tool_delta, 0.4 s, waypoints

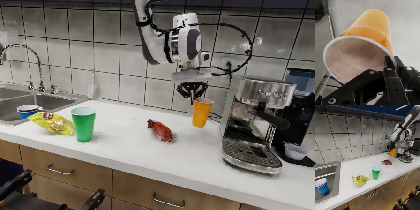R 176 164 662, 29 91 29, -94 23 25, 6. Camera 329, 3 28 96, 100 -10 0

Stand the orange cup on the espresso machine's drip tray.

R623423467497501498494
